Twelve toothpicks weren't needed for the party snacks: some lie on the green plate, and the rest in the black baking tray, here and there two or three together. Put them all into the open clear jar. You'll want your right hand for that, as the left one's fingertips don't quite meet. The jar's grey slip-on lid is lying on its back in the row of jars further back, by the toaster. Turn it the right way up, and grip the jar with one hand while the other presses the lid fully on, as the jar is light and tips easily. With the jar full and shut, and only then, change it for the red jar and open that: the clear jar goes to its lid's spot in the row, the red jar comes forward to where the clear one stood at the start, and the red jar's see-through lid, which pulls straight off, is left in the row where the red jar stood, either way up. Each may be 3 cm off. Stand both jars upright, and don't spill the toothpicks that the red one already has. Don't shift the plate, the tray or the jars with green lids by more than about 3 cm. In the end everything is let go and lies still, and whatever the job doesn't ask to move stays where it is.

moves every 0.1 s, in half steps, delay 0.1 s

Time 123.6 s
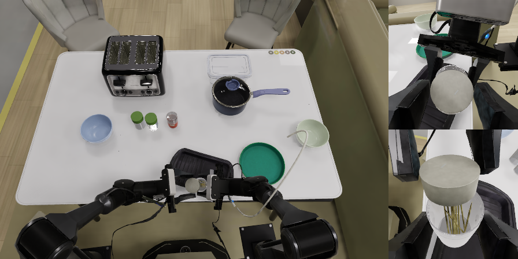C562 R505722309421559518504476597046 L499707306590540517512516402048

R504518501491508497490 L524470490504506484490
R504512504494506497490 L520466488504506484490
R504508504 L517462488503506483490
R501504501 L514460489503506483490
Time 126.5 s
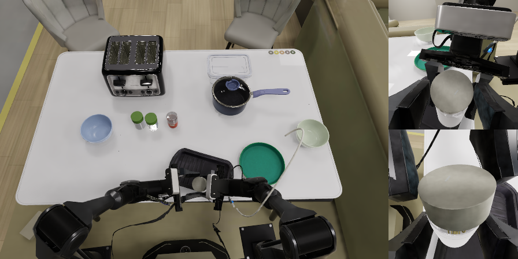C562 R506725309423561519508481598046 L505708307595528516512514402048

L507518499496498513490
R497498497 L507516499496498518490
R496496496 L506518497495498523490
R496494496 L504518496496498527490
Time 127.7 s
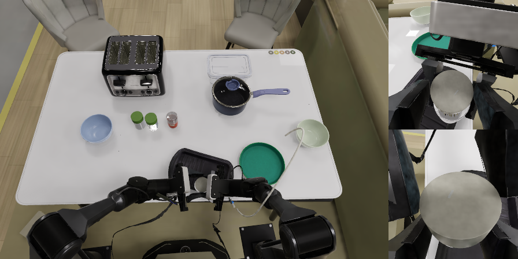C562 R506725309423561518508482598046 L508709307587546517512513402048

R501498504 L487534507499496513490
R501498504 L487534507500496514490
R501498504 L487532507499496513490
R501498504 L489530506499496513490
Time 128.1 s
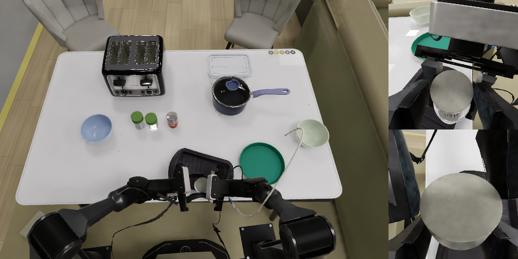C562 R506725309423561518508481598046 L508709307587546517512513402048

R500498503 L489528506499496510490
R500498503 L487526504500498508490
R500496503 L489526503500498508490
R500496503 L487526504500498508490
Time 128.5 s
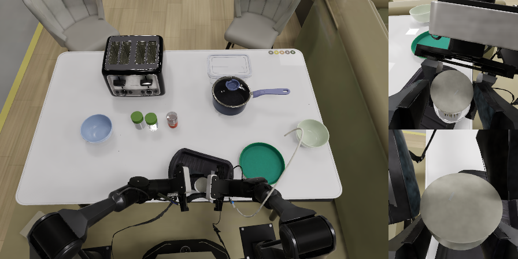C562 R506725309423562518507481598046 L508709307586547517512513402048

R500498503 L489524503500498508490
L489524503500498508490
L490524502500498508490
L489524503500498508490
L489524503499498507490
L489524503499498507490
L489524503500498508490
L490524502499498507490
L490524502499498507490
L489524503500498508490
L489512500500498508490
L487502499499498507490
L486492497499498507490
L486482495
L489476494
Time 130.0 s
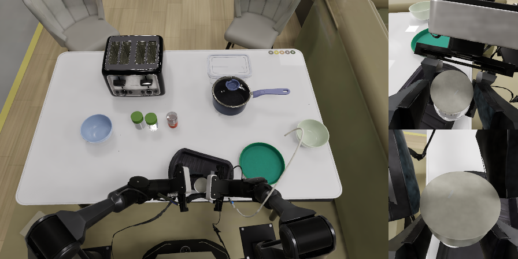C562 R506725308422561517507481598046 L507709306585550517512513402048

R504502504 L489468494
R509506506 L484462493503502486490
R510510507500504494490 L477456492504504473490
R511514506500504494490 L474454492505506460490
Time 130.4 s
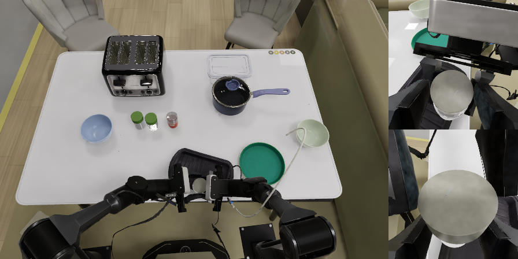C562 R504723308421559517506481598046 L505708305584551517512513402048

R507512501 L480444489505508452490
R504510499 L496448490507508459490
R503510497 L508456494504506470490
R501508496 L514468497501504479490
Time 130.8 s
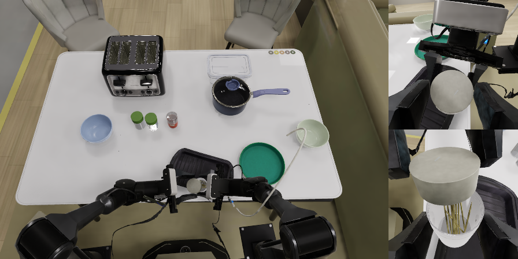C562 R505724309422560518508480598046 L500707305590539517512514402048

R501506496 L516474498500504480490
R501506496 L516472496501504482490
R501506496 L514466494501504482490
R500506494 L513460493501504482490
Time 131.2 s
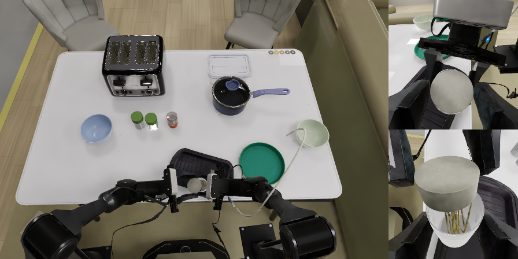C562 R506724309422560518508480598046 L501709306591539517512514402048

R501504496 L511458491500504480490
R500504497 L511458491500504480490
R500502497 L511458491501504482490
L510464493501504484490
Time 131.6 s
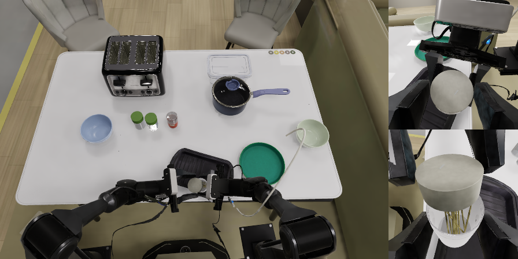C562 R506724309422560518508480598046 L501708306592537517512513402048

L506472494500504489490
L503480497501502493490
L503486497
L500492500
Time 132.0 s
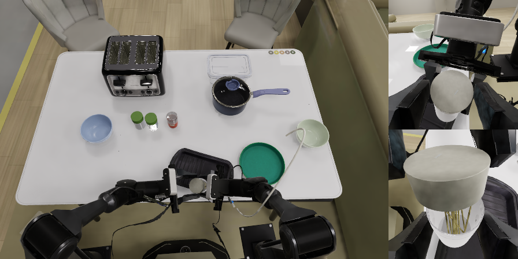C562 R506724309422560518508481598046 L502705305594532515511513401048

L500496500
hold
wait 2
L499510504499500499490
L497520506497500497490
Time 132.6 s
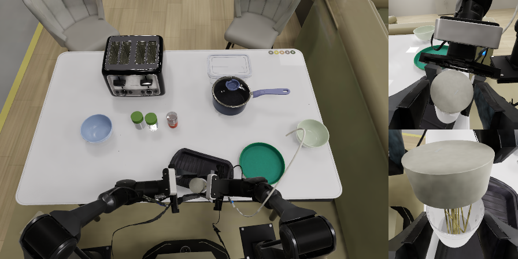C562 R506724309422560518508481598046 L502704305594531515512513402048

L499528507
L499534507
L500536506
L501534504
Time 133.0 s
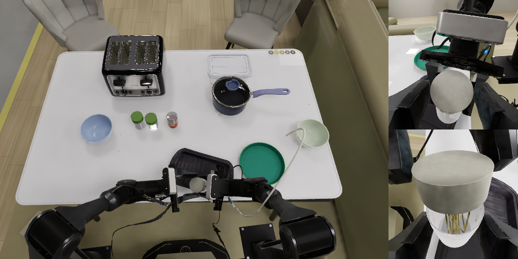C562 R506724309422560518508481598046 L503706306594530515512512401048

L500528503
L500522500
L500516497
L503512497
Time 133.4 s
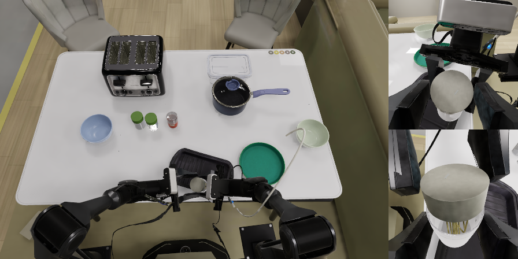C562 R506724309422560518508481598046 L503709307594530515512512402048

L504510496
L506510497
L510510498
L513508498
L516508498499500504490
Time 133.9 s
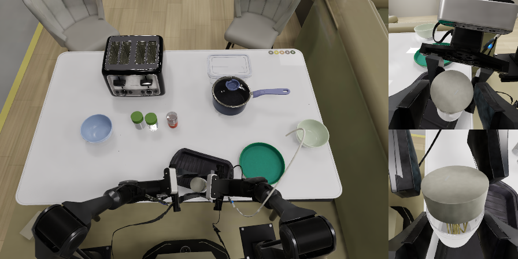C562 R506724309422560518508481598046 L503710307594530516513512402048

L517506500499500507490
L514506503499498513490
L510506501497498517490
L507506501497498520490
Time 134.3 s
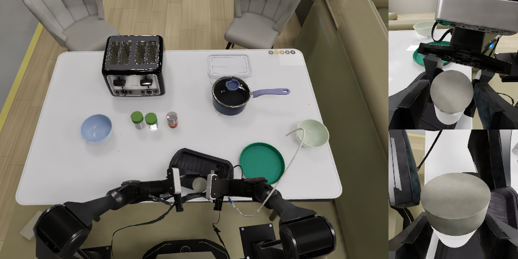C562 R506724309422560518508481598046 L505710307593533516513511402048

L504504501499498524490
L504508501500498525490
L504510501500496525490
L503516503500496523490
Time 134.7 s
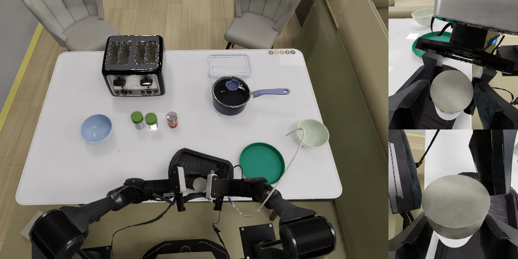C562 R506724309422560518508481598046 L506711307589542517514511401048

L500518506502496521490
L500516506502498516490
L499514504503500511490
L499512504503500508490
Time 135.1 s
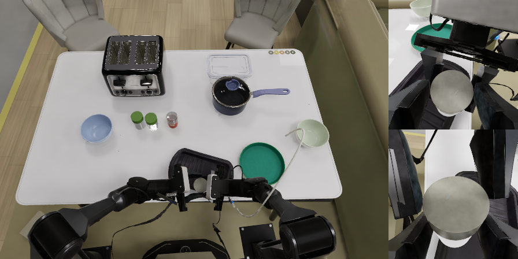C562 R506725309423561518508481598046 L506712307585549518514511402048

L499512504503500508490
L499512504503498508490
L499512504503498508490
L499510504503498506490
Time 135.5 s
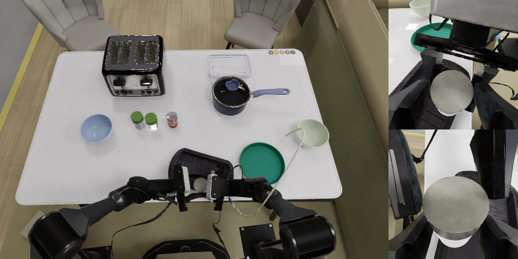C562 R506725309423561518508481598046 L506712307585550518514511402048

L497510503
L497510503
L497508503
L497508503
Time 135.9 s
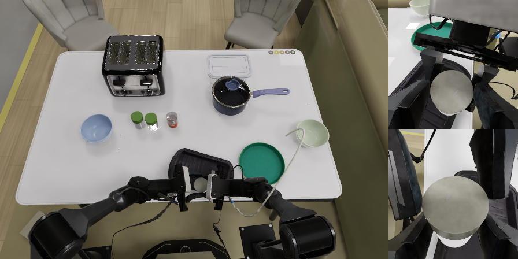C562 R506725309423561518508481598046 L507712307584551518514512402048

L496508501
L496506501
L496506501
L496506501
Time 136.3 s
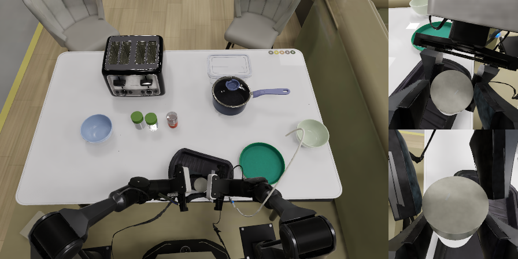C562 R507725309423561519508481598046 L507712307584551518514513402048

L496506501
L496506501
L496506501
L496504501
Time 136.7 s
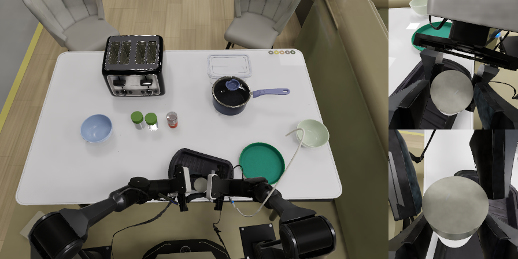C562 R507725309423561519508481598046 L507712307584551518514513402048

L497504500
L497504500
L497504500
L497504500
L499504499
L499504499
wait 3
L499498499
L499492499
L499494499499500501519
L499494499500500503519
L500496500501502501515
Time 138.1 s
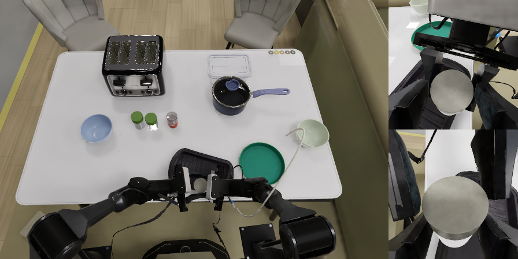C562 R505724308421560517507481598046 L506713307583553519515512402057

R511510511501506493490 L508480497503504494500
R513512513501508493490 L511474497503506491500
R511512511501506493490 L514474497503506491500
R511510508500506494490 L514474497503506491500
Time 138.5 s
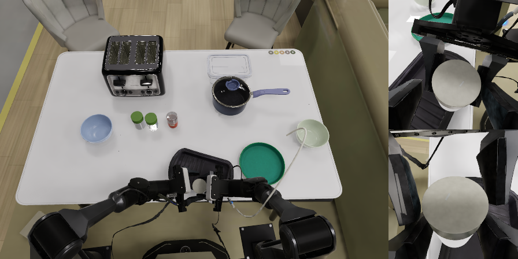C562 R505723308421559516506481598046 L504715307581555519515512402065

R509508506 L513474498503504491500
R506506503 L511476500501504493500
R503504500 L507482501
L504488501
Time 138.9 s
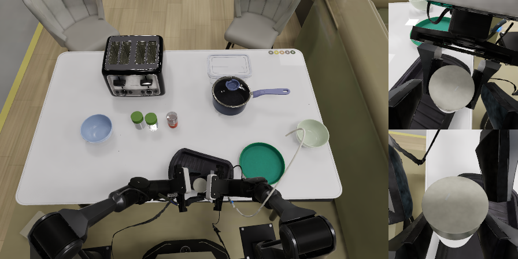C562 R506724309422560518507481598046 L506713307583553518513512402065

L480478497
L456466493
L443462495501494496500
L439470499500488494500
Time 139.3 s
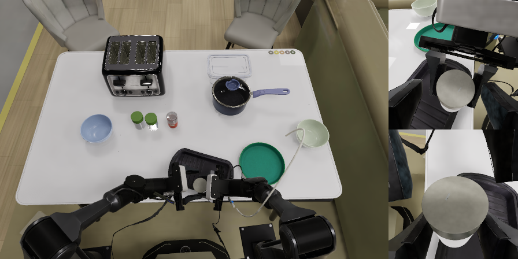C562 R506724309422560518507481598046 L504709307584551518513513402065

L448478519500478492500
L457482536501470487500
L458486554501460484500
L453492568503452486500
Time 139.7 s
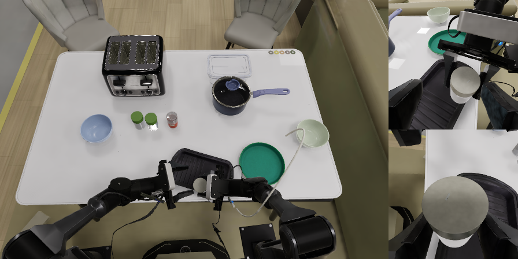C562 R506724309422560518507481598046 L495702310585544528525514404065

R490492510503504506490 L444498577501448490500
R479484524506510511490 L439504580499448493500
R482486521504508510490 L454508553497464497500
R476482533509512514490 L454510550496466499500
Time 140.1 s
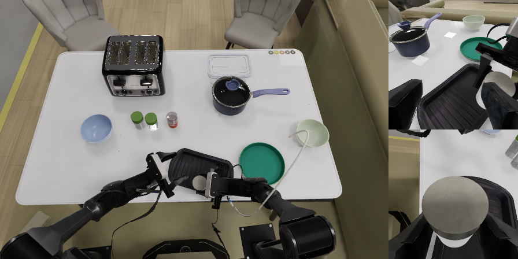C562 R505723311421558521512480597046 L489699320579538549548513413065

R469478546510516518490 L450510554494462500500
R474480538510514515490 L458512543496470501500
R475474551513520515490 L454514547493468501500
R475468565517524517490 L451512553490464499500
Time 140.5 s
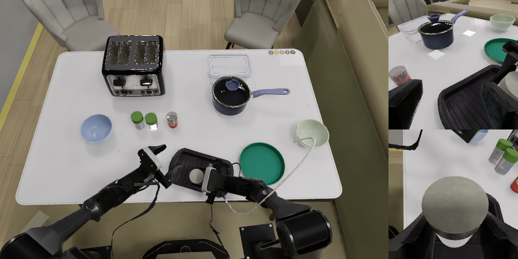C562 R501720317420550532525478594046 L480700330566538565567510426065

R479474553514518514490 L462510541493472499500
R485472564516522513490 L464514543490472499500
R487468571519528513490 L461518546487470499500
R492468585520536511490 L462518544486472500500
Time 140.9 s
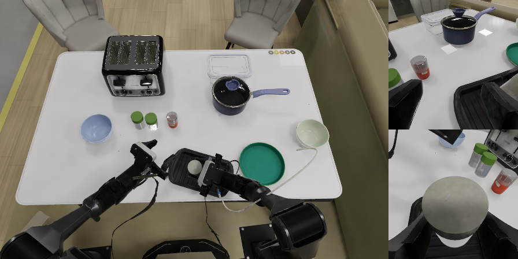C562 R500718326423543547540476588046 L473701336554542574579505439065

R500468592520540508490 L468518536486476500500
R508474592518542504490 L485512521493488501500
R512476590517542503490 L494508511
R517478586516542501490 L501504507
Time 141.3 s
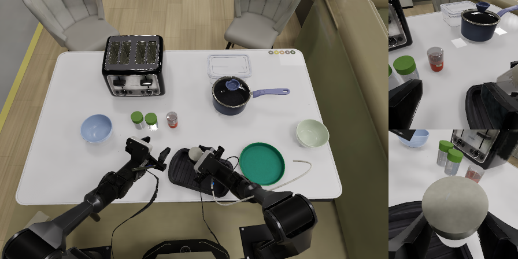C562 R502718340437540567562473574046 L468703341544547577587499451065

R519480583511542500490 L503504506
R516482580508540500490 L504504504
R515482579504540499490 L504504504
R508482578500538503490 L504500504
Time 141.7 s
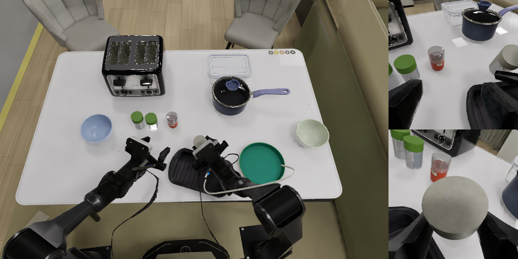C562 R508722353459542581580473554046 L468704341543547577587499451065

R501480579496536507490 L503498503
R488476581492530514490 L501496501
R474472581489526517490 L501496501
R458474580490518521490
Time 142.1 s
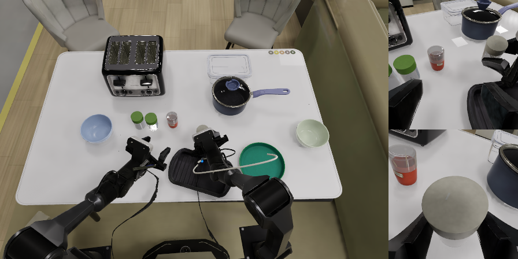C562 R511726364479550584592482534046 L468704342544547576587500450065

R449476576492512523490
R457472553500502514490
R461472546504496507490
R464470546507494504490
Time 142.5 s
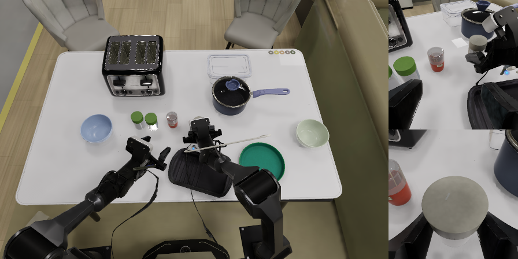C562 R507729373482556581597497523046 L468703342544547577587501450065

R462468547510492504490
R469464540511492503490
R476460536513492501490
R479458533514490500490
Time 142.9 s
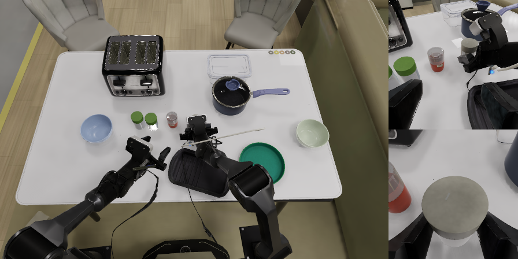C562 R503735378482559579598501522046 L468703342544547577587501450065

R481454531514490500490
R479452530514490500490
R479450530516490498490
R478454529516488498490
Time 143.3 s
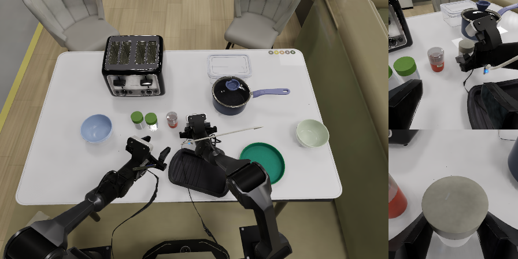C562 R503737380482559579598502521046 L468703342544547577587501450065

R479456527514488497490
R482456521514488497490
R483456514513488496490
R483456512511490497490
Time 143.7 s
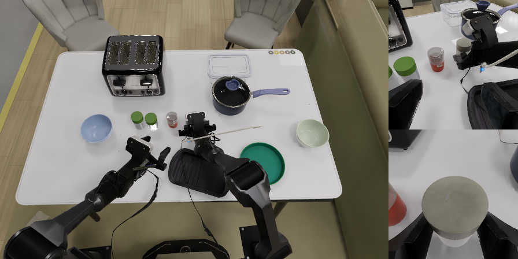C562 R502737383481557580598502521046 L468703342544547577587501450065

R483456512511490497490
R483456512511488497490
R485456510511490497490
R485458510511490497490
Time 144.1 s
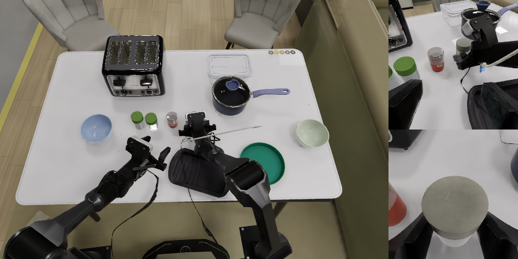C562 R502737383481557580598502522046 L468703342544547577587501450065

R487460510510494498490
R492464509508496500490
R496472504506498500490
R497480503
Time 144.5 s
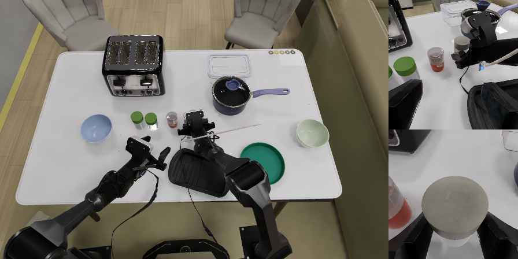C562 R500735384479556580597501525046 L468703342544547577587501450065

R499490501
R500496500
hold
hold
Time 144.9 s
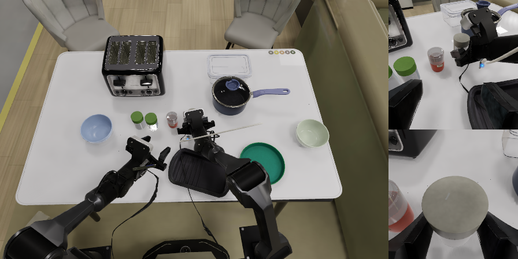C562 R500732385478554581597500526046 L468703342544547577587501450065

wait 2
R500512500
R500522503
R500528503
R500534503
R501534501
R503528503
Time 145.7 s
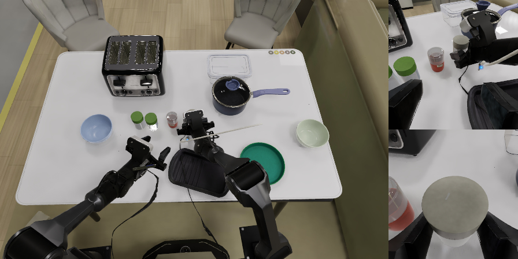C562 R499734385478555581596501526046 L468703342544547577587501450065

R503522503
R506518503
R506516503
R506514503
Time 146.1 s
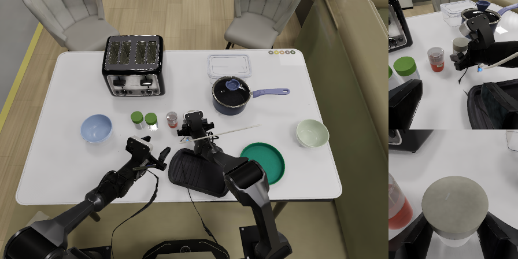C562 R499736385477555580596501526046 L468703342544547577587501450065

R504512501501502499519
R506512503501502499519
R506512503503502497515
R504510501
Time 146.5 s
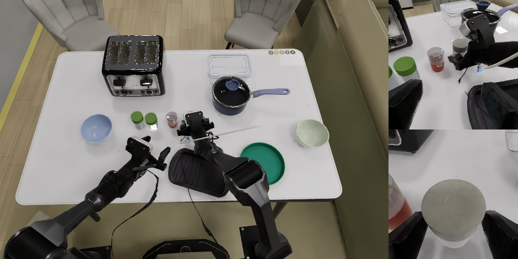C562 R499736385478554581597501526062 L468703342544547577587501450065

R503508500
R501506499
R503484486
R507462476
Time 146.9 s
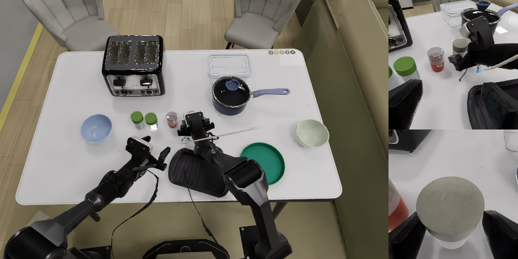C562 R500737385479554582597500525063 L468703342544547577587501450065

R511440460
R512422453
R507442465
R511452457506492494500
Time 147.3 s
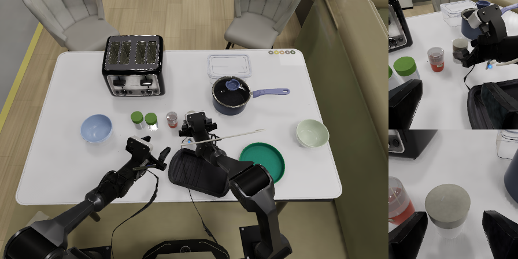C562 R502729381480553582597499525063 L468703342544547577587501450065

R515456445510486487500
R516458446511486486500
R513452443517482486500 L509498508501498496500
R515450439521480484500 L519494515506496491500
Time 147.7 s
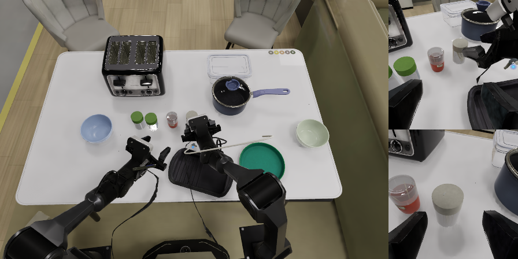C562 R505720373477550584595492530063 L468703342544547577587501450065

R513456440520480486500 L523492520507494490500
R509456436522476486500 L529486531511488486500
R509456433525472486500 L533482541515484484500
R506468445520478488500 L527482538515484487500
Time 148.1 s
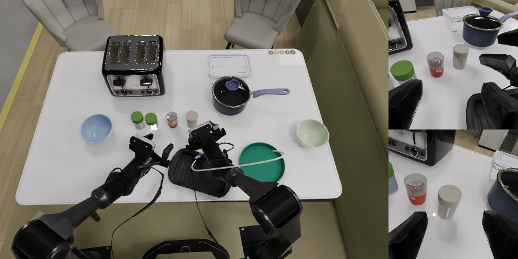C562 R507712363470542586589480541063 L471704346542542580589498454065

R504472448520474491500 L520482542517478488500
R505474446521470493500 L515482551517470491500
R504480439521464493500 L509486554516464496500
R499486438518462496500 L502488552511462500500
